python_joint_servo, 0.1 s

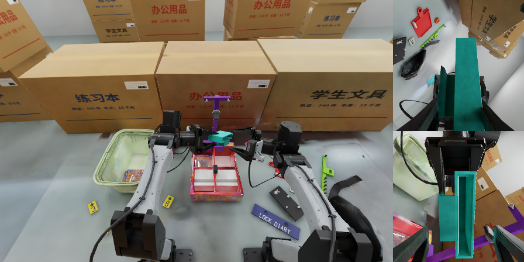R joints -5 75 61 -3 -74 -73, 329 -69 336, 35 93 -8, 54 -13 83, 70. L joints -7 86 84 -39 65 -84, 338 6 336, 21 -94 -28, 57 -12 81, 40. Camera -71 69 822, 68 1 -73, -1 -100 -2
right.servo_j([-0.095, 1.303, 1.060, -0.058, -1.300, -1.270])
right.gripper.move(0.070)
left.servo_j([-0.122, 1.509, 1.472, -0.688, 1.134, -1.460])
left.gripper.move(0.040)

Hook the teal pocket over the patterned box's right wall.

right.servo_j([-0.092, 1.299, 1.032, -0.038, -1.262, -1.255])
left.gripper.move(0.029)
